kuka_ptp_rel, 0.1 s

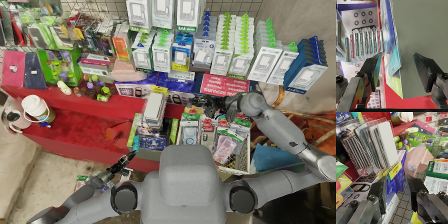R joints -131 -17 120 116 17 19 -45, 450 -55 628, 35 78 -52, 21 47 86, 29. L joints 127 -21 -38 -104 60 -16 -46, 293 283 260, 72 -66 -20, -15 13 -98, 45. Camera -93 41 1512, 48 2 -88, 2 -100 -2

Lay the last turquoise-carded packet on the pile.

R: GRIP(30.0)
L: PTP_REL {A1 -1.89, A2 -0.11, A3 1.40, A4 -0.32, A5 -0.29, A6 0.16, A7 1.19}
L: GRIP(46.2)
